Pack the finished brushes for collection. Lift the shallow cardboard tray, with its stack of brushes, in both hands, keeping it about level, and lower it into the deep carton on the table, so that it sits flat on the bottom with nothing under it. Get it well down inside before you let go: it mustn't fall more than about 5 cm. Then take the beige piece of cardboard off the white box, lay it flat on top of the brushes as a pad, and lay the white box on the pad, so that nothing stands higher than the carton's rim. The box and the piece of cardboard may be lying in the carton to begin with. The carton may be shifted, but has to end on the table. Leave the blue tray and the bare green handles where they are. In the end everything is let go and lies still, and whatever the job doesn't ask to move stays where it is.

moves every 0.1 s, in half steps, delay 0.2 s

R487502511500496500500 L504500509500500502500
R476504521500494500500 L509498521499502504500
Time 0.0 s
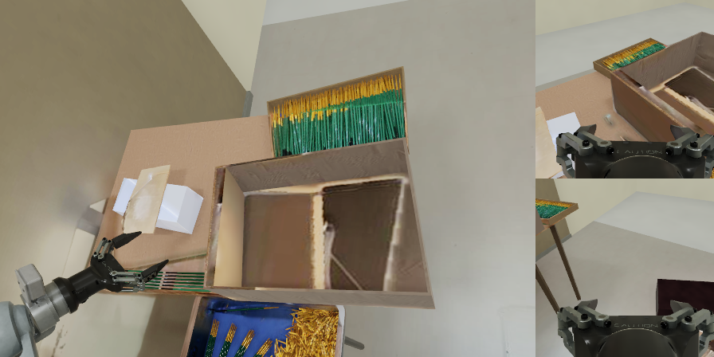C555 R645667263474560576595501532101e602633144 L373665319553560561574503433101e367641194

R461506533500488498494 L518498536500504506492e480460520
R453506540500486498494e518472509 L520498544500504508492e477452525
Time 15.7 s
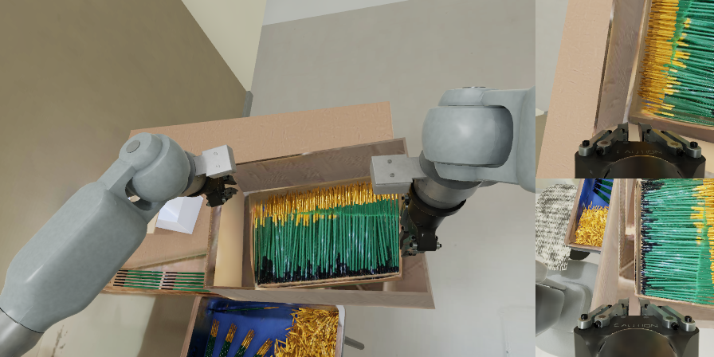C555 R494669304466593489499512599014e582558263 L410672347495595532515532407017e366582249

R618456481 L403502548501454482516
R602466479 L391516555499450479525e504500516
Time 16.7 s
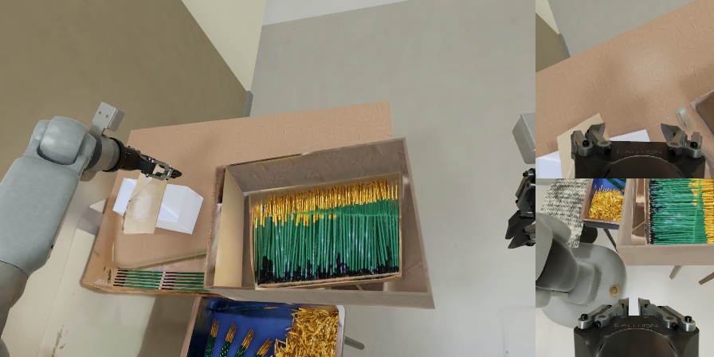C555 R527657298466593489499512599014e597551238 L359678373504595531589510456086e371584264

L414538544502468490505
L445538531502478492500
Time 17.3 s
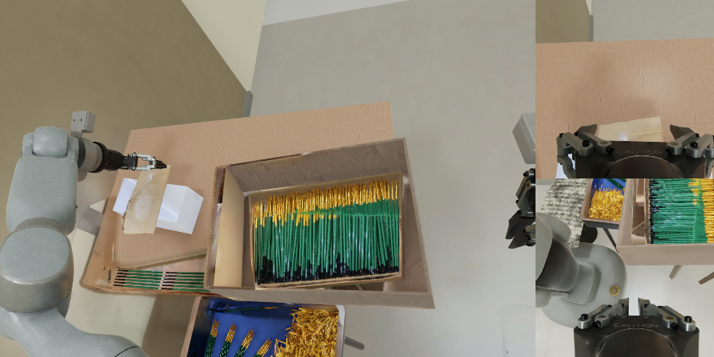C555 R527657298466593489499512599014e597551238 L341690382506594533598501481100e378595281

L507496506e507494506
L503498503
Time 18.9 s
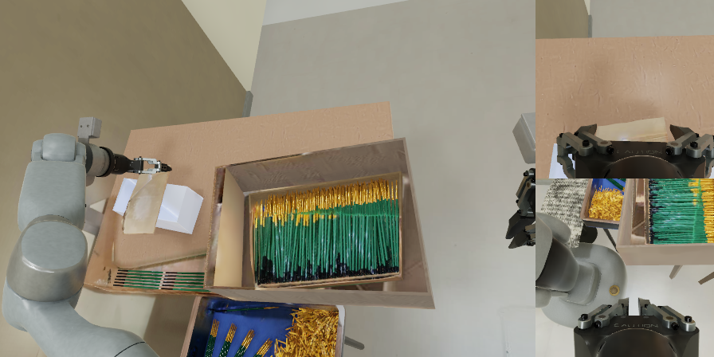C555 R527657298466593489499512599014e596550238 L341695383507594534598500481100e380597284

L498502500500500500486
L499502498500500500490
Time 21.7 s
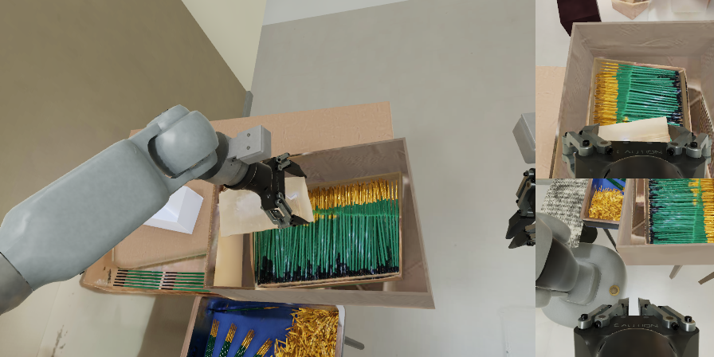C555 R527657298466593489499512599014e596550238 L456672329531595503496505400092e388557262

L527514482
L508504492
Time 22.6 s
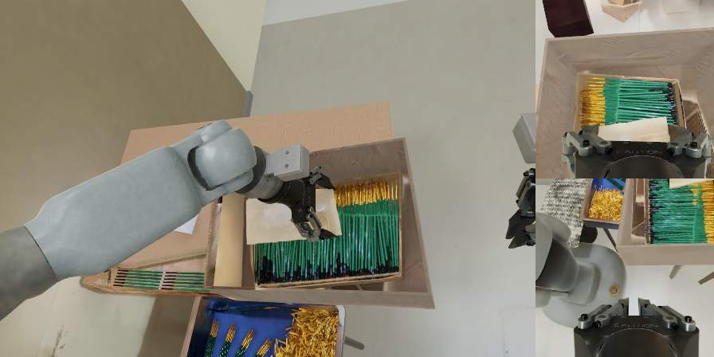C555 R527657298466593489499512599014e596550238 L463683326531595503493505400092e391559269

L501576496e494544540
L500562498e494542533
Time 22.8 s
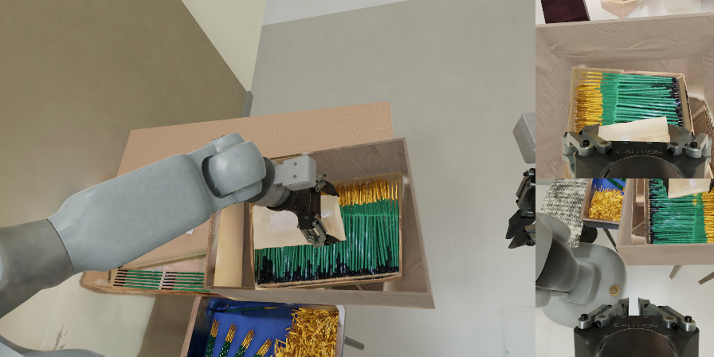C555 R527657298466593489499512599014e596550238 L463692326531595502493505400092e391563274

L500552500
L501538502
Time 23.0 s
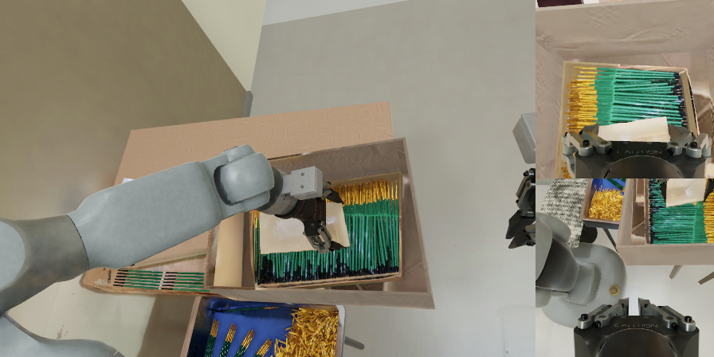C555 R527657298466593489499512599014e596550238 L463699325531595502493504400092e391567277

L500530502
L501518504
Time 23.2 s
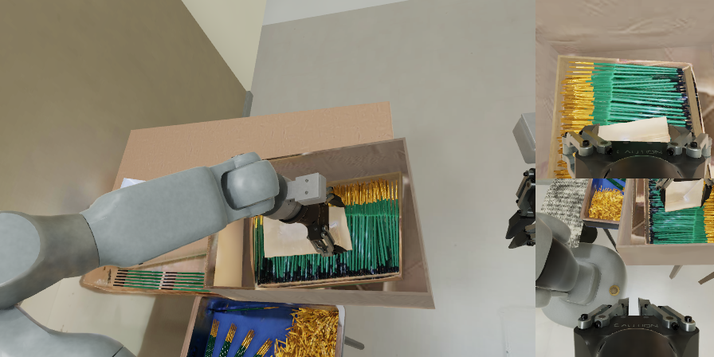C555 R527657298466593489499512599014e596550238 L463703325531595502493504400092e391569280

L501512502
L501504502500500500514
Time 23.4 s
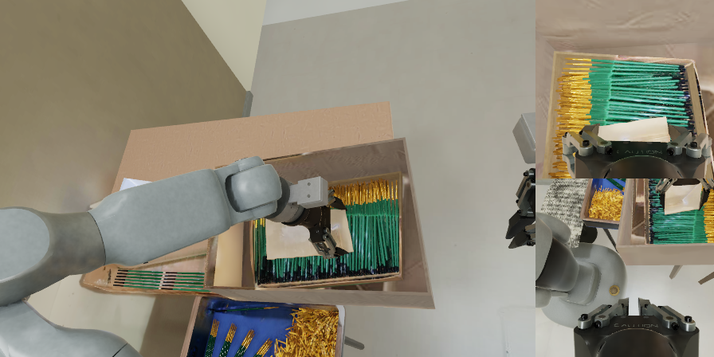C555 R527657298466593489499512599014e596550238 L463705325531595502493504400092e391570281

L500500502500500500510
L500498502500500500507
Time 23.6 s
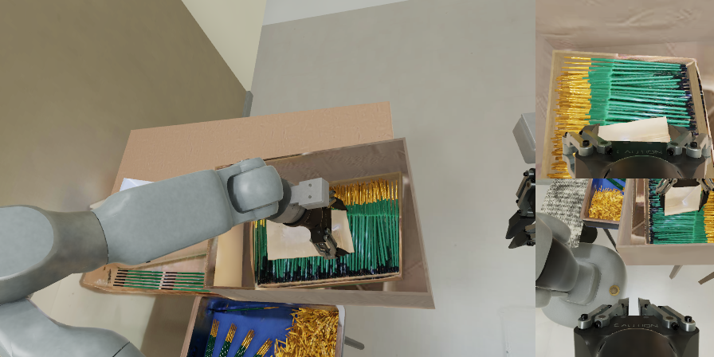C555 R527657298466593489499512599014e596550238 L463706325531595502493504400093e391571281

hold
hold
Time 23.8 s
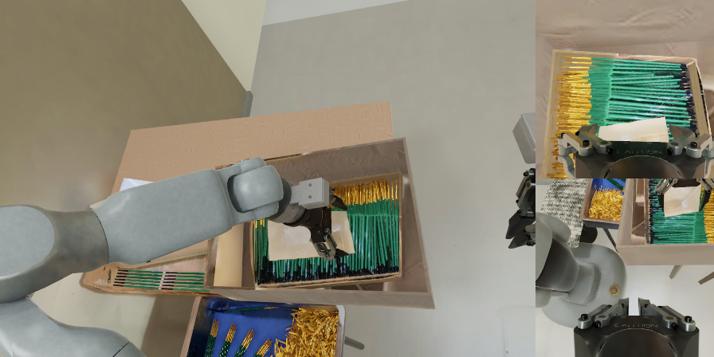C555 R527657298466593489499512599014e596550238 L463706325531595502493504400100e391571281

hold
L500486502
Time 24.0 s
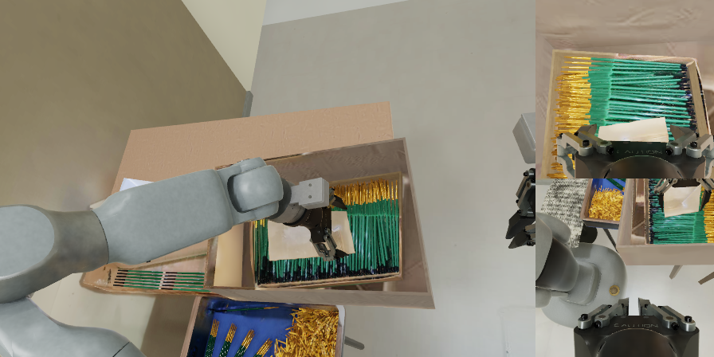C555 R527657298466593489499512599014e596550238 L463706325531595502493504400100e391571281

L500474500
L500450500
L499430496
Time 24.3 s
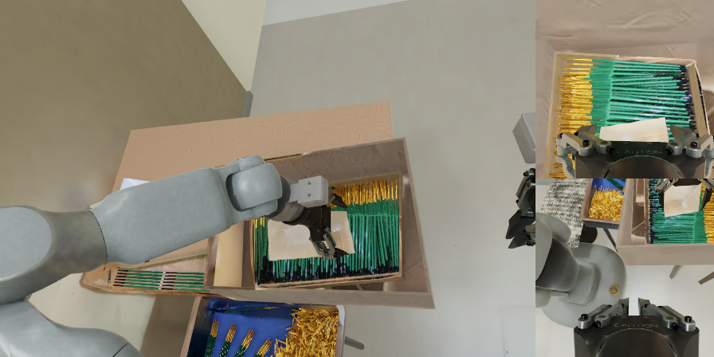C555 R527657298466593489499512599014e596550238 L463703326531595502493505400100e391569280

L500400500
L499384498
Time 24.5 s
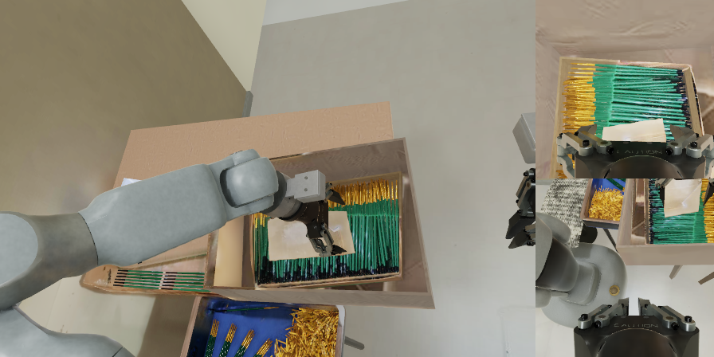C555 R527657298466593489499512599014e596550238 L463695326531595502493505400100e390566276

L489388503e478474439
L478400505501502502500e481480446
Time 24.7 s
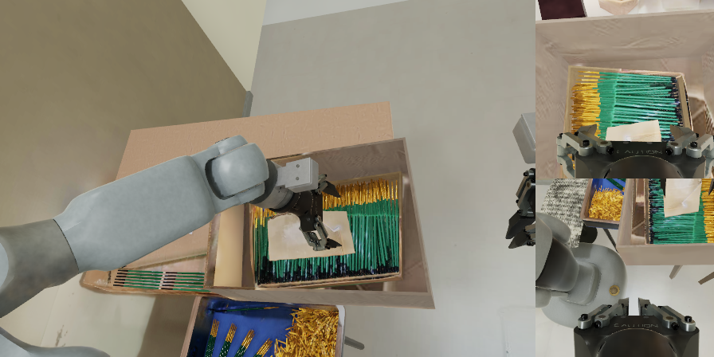C555 R527657298466593489499512599014e596550238 L463683326531595502493504400100e388562269

L452428519502502507500
L425452526502502509500
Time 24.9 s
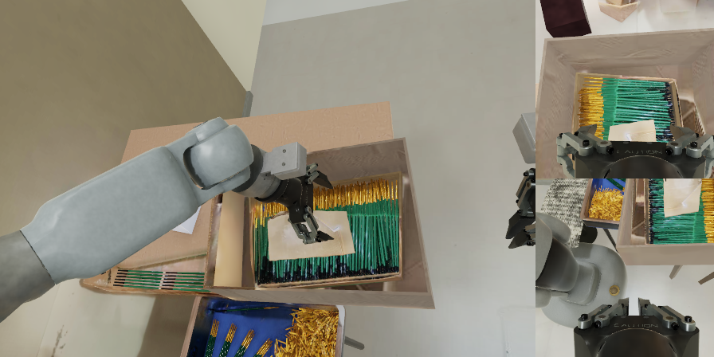C555 R527657298466593489499512599014e596550238 L461672325530595501492504400100e387559264

L393482532501504511500
L376494541503504513500
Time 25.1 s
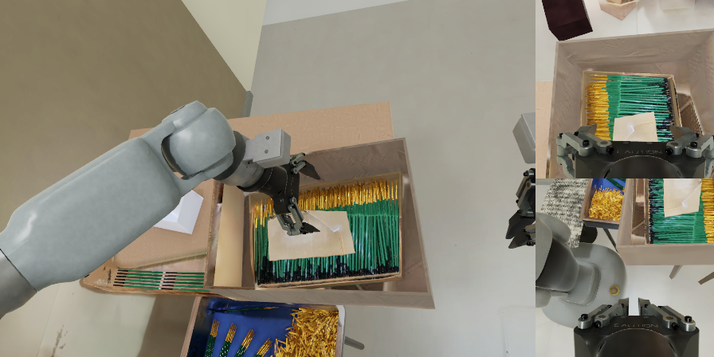C555 R527657298466593489499512599014e596550238 L454667328527596501490504401100e386558260

L366502540500504515500
L365500542502504515500e473528493
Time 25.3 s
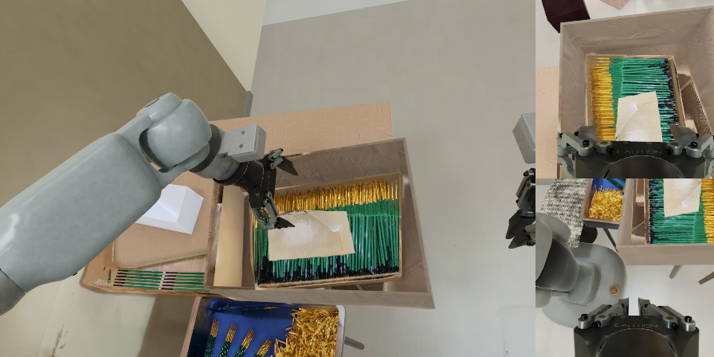C555 R527657298466593489499512599014e596550238 L441666331522598501488504401100e385558258

L363500543502502515500e470532496
L367500542501504513500
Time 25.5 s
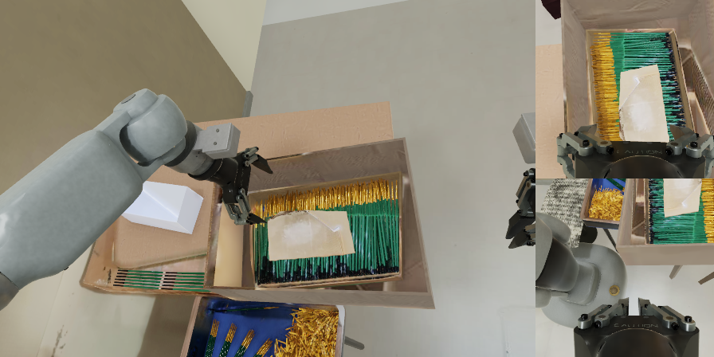C555 R527657298466593489499512599014e596550238 L427666335516599502485504401100e382560257

L363502541501504513500
L360502539502504515500
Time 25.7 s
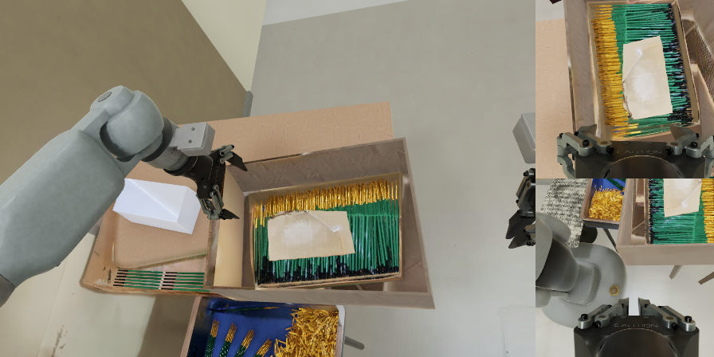C555 R527657298466593489499512599014e596550238 L413666340511599502482504402100e380562257

L360502539502504515500
L362502539500504515500
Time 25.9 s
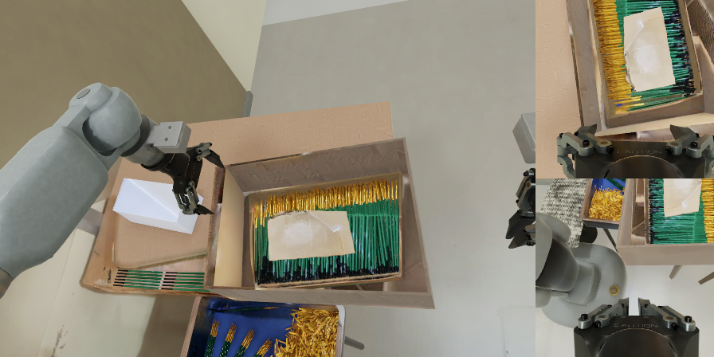C555 R527657298466593489499512599014e596550238 L399666344506600502479504402100e380563258

L360502539500504515500
L360500540502504515500
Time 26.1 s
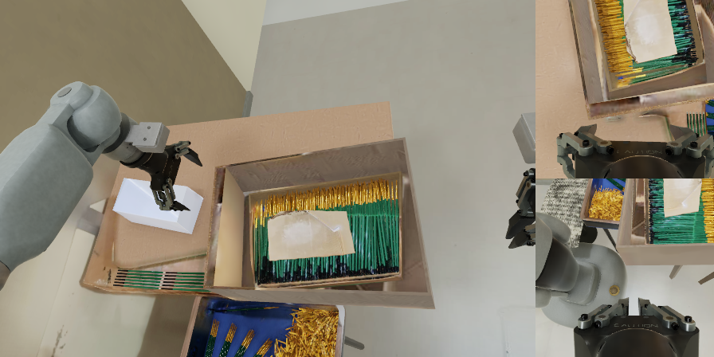C555 R527657298466593489499512599014e596550238 L385666348501600503476503403100e380565260

L360502539502502515500
L365502536502502515500
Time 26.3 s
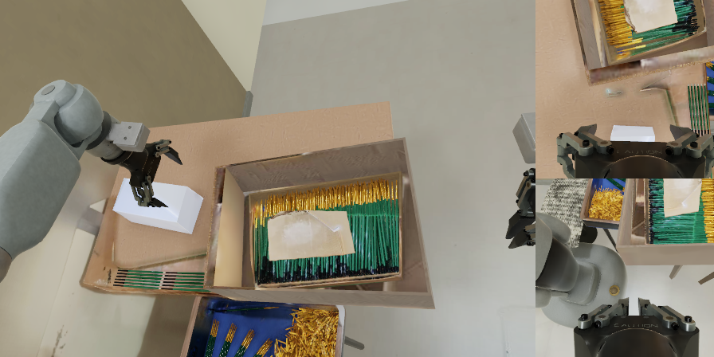C555 R527657298466593489499512599014e596550238 L371666352496600503474502404100e380567264

L391512532503502513500
L411524527501502511500
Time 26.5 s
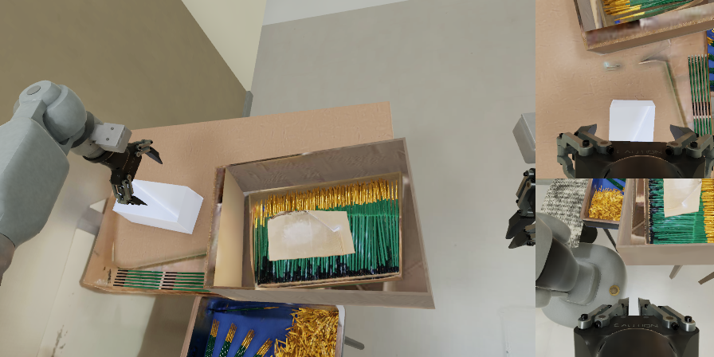C555 R527657298466593489499512599014e596550238 L358667355490599503472501404100e380570267

L435550519500502506500
L449566514503500505500
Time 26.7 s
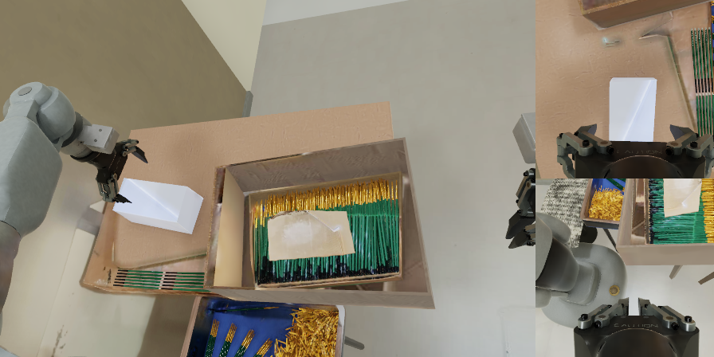C555 R527657298466593489499512599014e596550238 L349669358487599504471500404100e381573271

L466580506501500504500
L477584502
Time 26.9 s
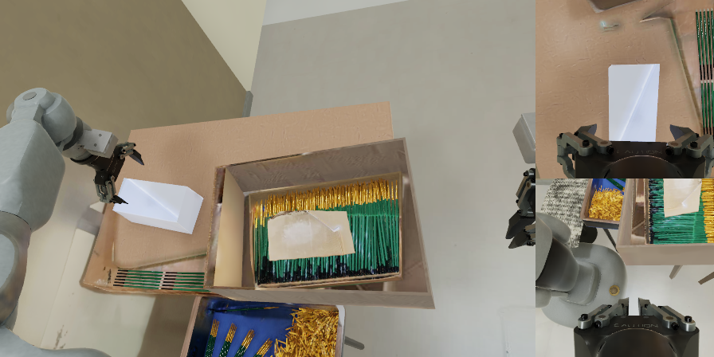C555 R527657298466593489499512599014e596550238 L344676360485599505471500404100e381576274

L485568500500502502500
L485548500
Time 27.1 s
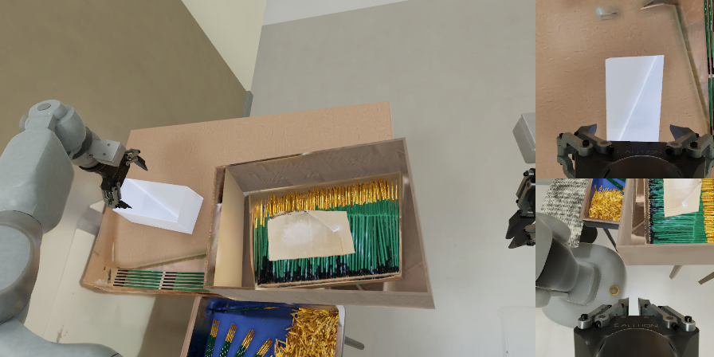C555 R527657298466593489499512599014e596550238 L342684361484599505470500405100e381580277

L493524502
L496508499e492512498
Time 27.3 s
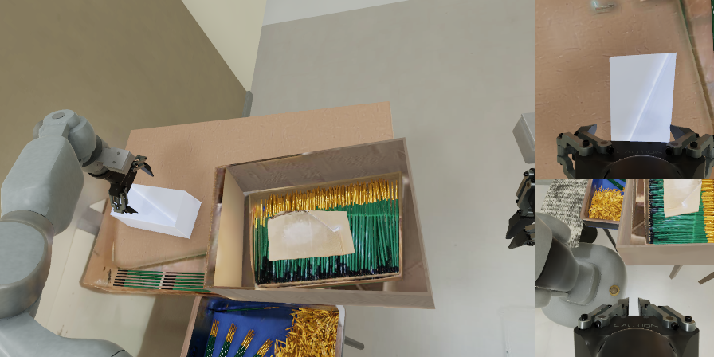C555 R527657298466593489499512599014e596550238 L340689361483598505470500405100e381582278

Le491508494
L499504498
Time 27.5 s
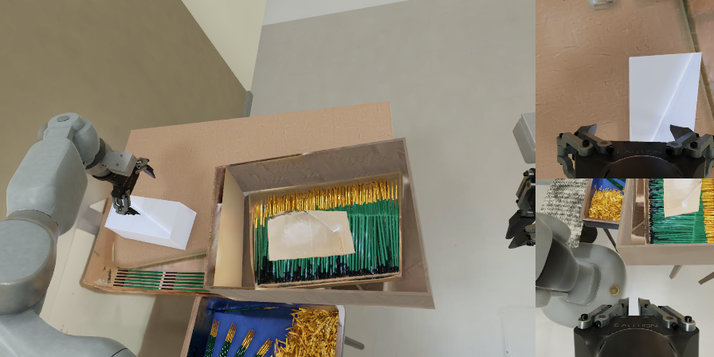C555 R527657298466593489499512599014e596550238 L340690361483598505469500405100e381583278

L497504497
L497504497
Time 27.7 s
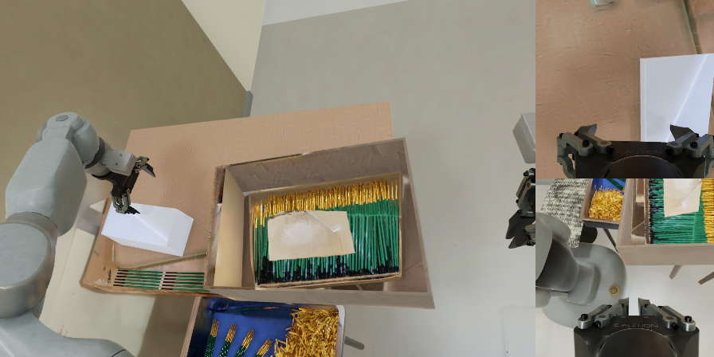C555 R527657298466593489499512599014e596550238 L340690361483598506469500405100e380583278

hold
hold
